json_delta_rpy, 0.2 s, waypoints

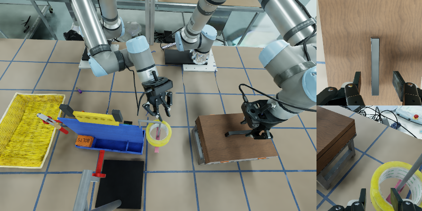R 593 72 235, 58 36 -73, 56 -83 3, 39. L 654 403 260, 0 -1 -100, -100 -8 0, 49. Camera 860 13 813, -48 5 -87, 1 100 5

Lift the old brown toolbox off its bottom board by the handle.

{"right": {"position": {"x": -4.5, "y": -3.7, "z": 10.6}, "rotation": {"roll": 0.1, "pitch": 0.0, "yaw": 0.0}, "grip": 0.44}, "left": {"position": {"x": 0.0, "y": 0.0, "z": -0.2}, "grip": 0.57}}
